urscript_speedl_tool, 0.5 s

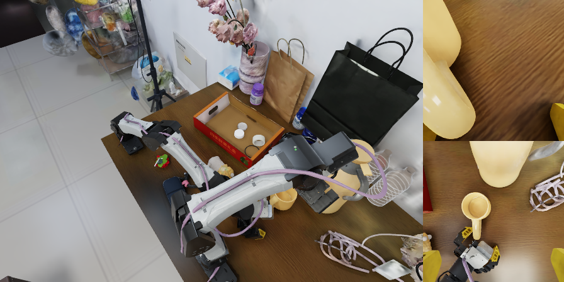R 246 601 296, 36 89 27, 57 3 -82, 94. L 179 894 307, 78 63 -6, -10 4 -99, 93. Camera 909, 0 81 59, 100 0 0

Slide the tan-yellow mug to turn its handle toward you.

speedl(in_tool([0.000, 0.000, 0.000, 0.00, 0.00, 0.00]), a=5) # right
rq_move(1) # right
speedl(in_tool([-0.001, 0.000, -0.001, 0.00, 0.00, 0.00]), a=5) # left
rq_move(0) # left
